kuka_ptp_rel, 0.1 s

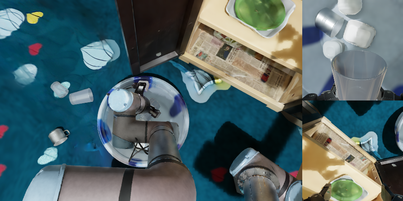R joints 45 -126 110 -93 -70 -42, 376 -274 622, 47 3 -88, -2 100 3, 87. L joints 79 -73 141 -166 -109 36, 408 188 183, 8 -35 -93, 74 65 -18, 64. Camera 209 219 1101, 24 -4 -97, -14 -99 0

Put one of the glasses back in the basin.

R: GRIP(87.6)
L: PTP_REL {A1 -0.76, A2 3.87, A3 -0.65, A4 -3.33, A5 -0.24, A6 0.06}
L: GRIP(24.4)
